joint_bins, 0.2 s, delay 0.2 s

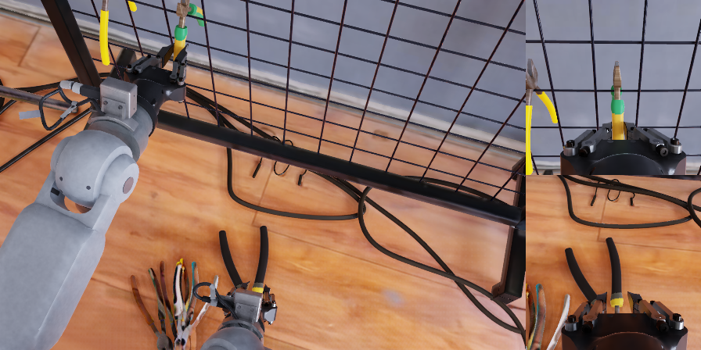R joints -34 85 -53 67 80 1 64, 420 63 55, 59 -4 -81, -6 -100 0, 29. L joints 43 -63 -13 -93 -34 34 -9, 693 214 405, 91 -15 -39, -17 -99 0, 15. Camera 122 15 1254, 40 5 -92, 12 -99 0

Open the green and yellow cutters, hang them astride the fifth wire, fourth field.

129 130 128 121 128 128 124 78 128 128 128 128 128 128 128 106
